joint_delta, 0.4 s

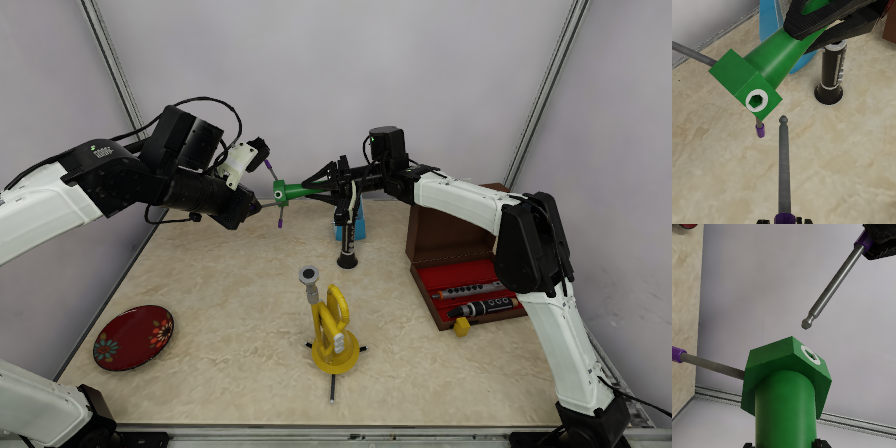R joints 35 133 121 -3 -62 -114, 411 63 274, -13 98 -12, -19 10 98, 26. L joints -43 80 88 -50 -9 2, 303 158 309, 65 -39 -66, -60 -79 -12, 9. Camera -170 7 659, 77 0 -64, 0 -100 0

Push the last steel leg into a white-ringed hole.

R500496498500501503490 L437557602412356392494
